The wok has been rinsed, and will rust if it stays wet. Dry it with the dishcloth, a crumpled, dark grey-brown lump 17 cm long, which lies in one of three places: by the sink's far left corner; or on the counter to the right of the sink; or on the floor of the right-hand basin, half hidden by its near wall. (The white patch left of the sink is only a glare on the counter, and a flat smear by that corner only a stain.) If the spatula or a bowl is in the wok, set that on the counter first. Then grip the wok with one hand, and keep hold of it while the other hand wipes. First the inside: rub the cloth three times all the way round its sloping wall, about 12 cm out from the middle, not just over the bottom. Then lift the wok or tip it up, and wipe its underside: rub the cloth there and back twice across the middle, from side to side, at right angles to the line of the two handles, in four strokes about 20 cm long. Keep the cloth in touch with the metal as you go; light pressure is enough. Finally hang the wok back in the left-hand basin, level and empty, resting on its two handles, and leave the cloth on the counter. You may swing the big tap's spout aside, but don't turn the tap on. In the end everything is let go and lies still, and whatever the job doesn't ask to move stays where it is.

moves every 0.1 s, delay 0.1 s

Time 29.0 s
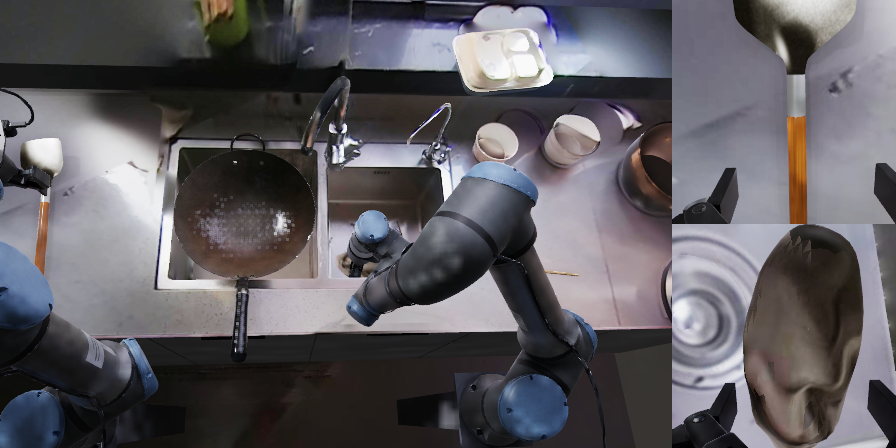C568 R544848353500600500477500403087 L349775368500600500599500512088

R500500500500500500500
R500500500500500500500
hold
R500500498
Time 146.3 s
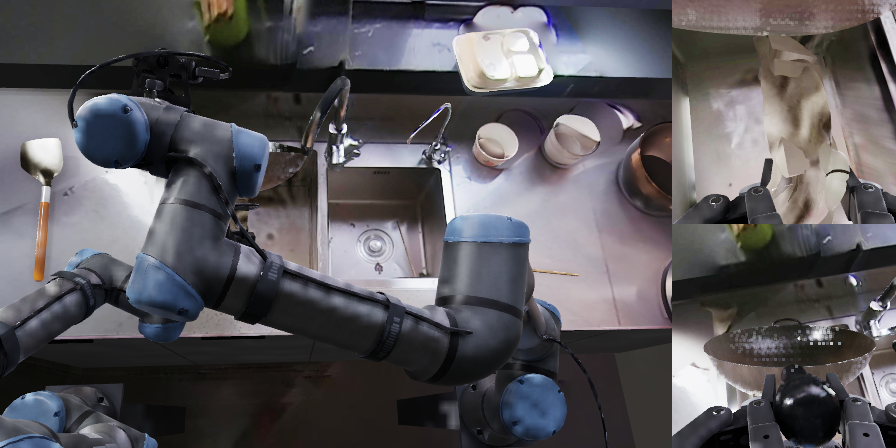C568 R460684362507583556599500488037 L470771348519587546598485488041

L517498501501500490490
L517498500501499490490
L516498500501500491490
L516498501501499491490
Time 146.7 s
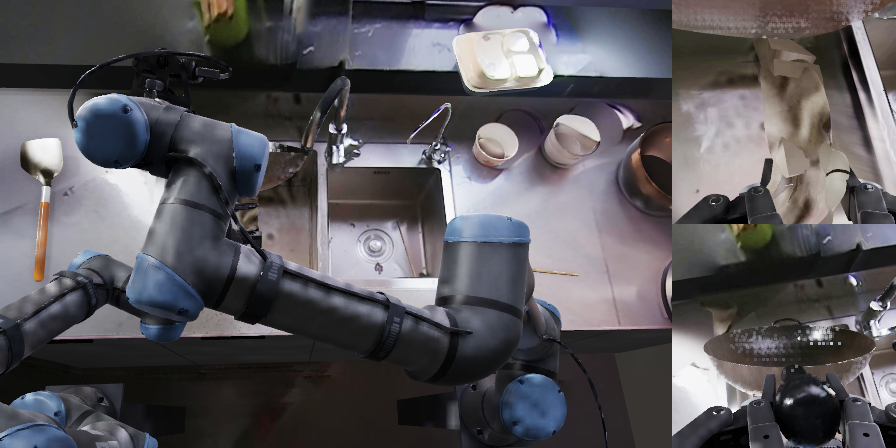C568 R460684362507583556599500488037 L476771348529583547596473488041

L516498502501500492490
L515498502501499492490
L514498502501499493490
L513497501501499493490
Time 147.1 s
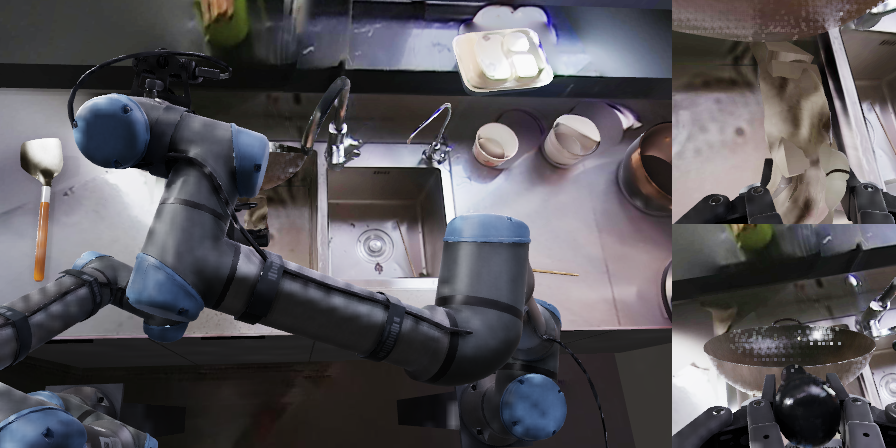C568 R460684362507583556599500488037 L482770348537579549593464489041

L512498501500500494490
L510498501500500495490
L508498502500500495490
L507497503501499496490
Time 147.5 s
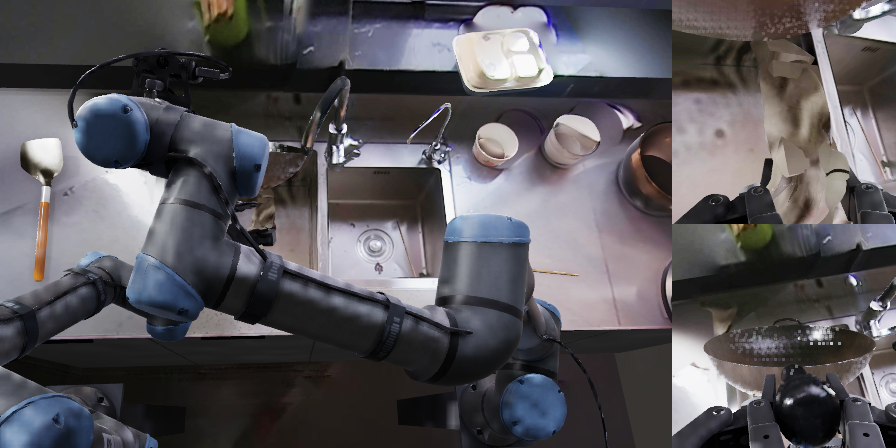C568 R460684362507583556599500488037 L485770349542577549590458489041

L507497503501499496490
L506498502501499497490
L506497503501500497490
L506497502501500497490
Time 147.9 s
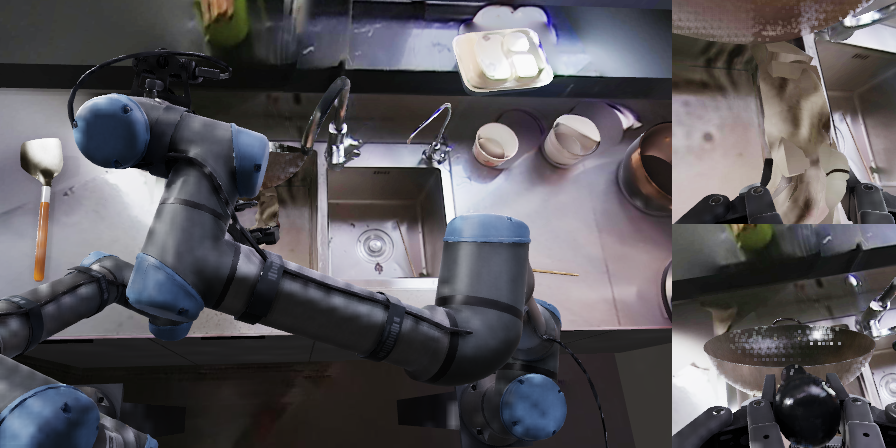C568 R460684362507583556599500488037 L488769349545574550588454489041

L506498502
L505498502501500497490
L504498502
L503498502
